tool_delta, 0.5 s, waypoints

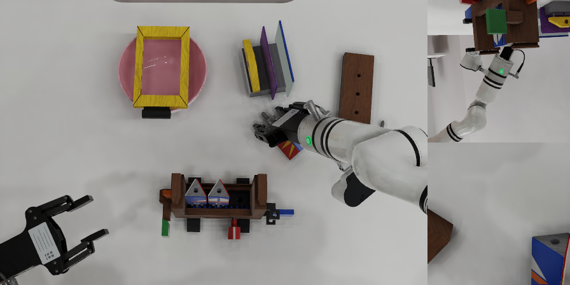R 99 929 296, -38 84 40, -78 -5 -63, 44. L -156 702 95, 89 -12 44, -45 -8 89, 39. Camera 950, 0 96 27, 100 0 0

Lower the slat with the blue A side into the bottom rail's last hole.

R499499501499500500456 L500500500500500500501
